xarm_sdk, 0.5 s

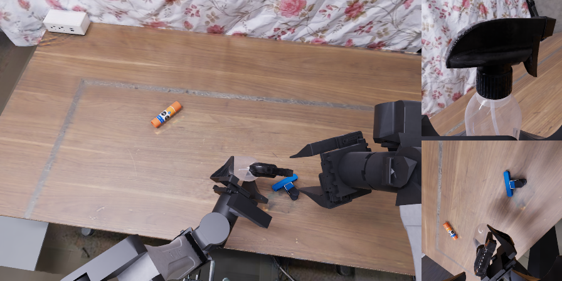R 344 -148 267, 33 30 -89, -84 -34 -43, 62. L 400 -43 116, 93 -36 5, -29 -81 -51, 56. Camera 150 -1 782, 43 5 -90, 12 -99 0
right.set_servo_cartesian([344.3, -148.0, 267.1, -154.5, 8.1, -64.3])
right.set_gripper_position(709)
left.set_servo_cartesian([400.2, -42.7, 116.5, -84.8, -59.3, -115.5])
left.set_gripper_position(640)

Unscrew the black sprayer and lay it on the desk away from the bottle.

right.set_servo_cartesian([349.6, -121.8, 260.2, -162.1, 26.3, -82.1])
right.set_gripper_position(707)
left.set_servo_cartesian([398.0, -35.1, 100.6, -88.8, -57.9, -110.3])
left.set_gripper_position(176)
